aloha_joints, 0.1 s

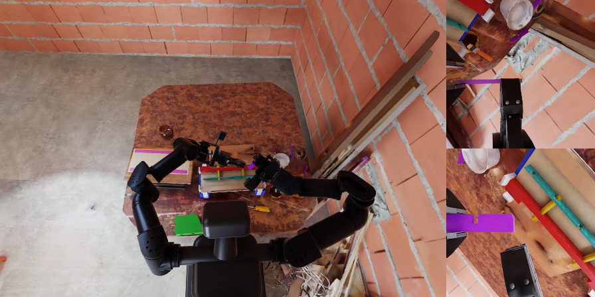R joints -102 -68 110 -144 33 33 66, 444 -184 276, 66 5 -75, 46 76 45, 20. L joints -70 27 -70 -81 98 53 -30, 431 -102 245, -22 -92 -31, -69 -8 72, 18. Camera -90 4 1328, 49 -1 -87, -4 -100 -1
[-1.214, 0.468, -1.222, -1.412, 1.704, 0.924, -0.521, 0.17, -1.787, -1.184, 1.915, -2.520, 0.577, 0.573, 1.156, 0.19]

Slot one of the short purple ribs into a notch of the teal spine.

[-1.193, 0.452, -1.187, -1.384, 1.736, 0.935, -0.527, 0.18, -1.787, -1.184, 1.915, -2.520, 0.577, 0.573, 1.156, 0.00]
